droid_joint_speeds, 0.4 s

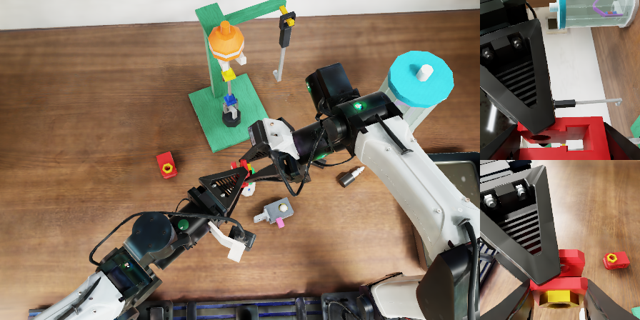R joints 18 87 69 -59 -63 -74, 232 -12 248, -18 88 -44, 98 19 -1, 34. L joints -47 51 13 35 2 93, 219 4 236, 66 -75 -6, -2 6 -100, 55. Camera -1 5 890, 36 0 -93, -4 -100 -1

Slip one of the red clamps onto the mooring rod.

[0.00, 0.00, 0.01, -0.01, 0.00, 0.00, 1.00, 0.03, -0.11, -0.08, -0.01, 0.00, 0.00, 0.22]
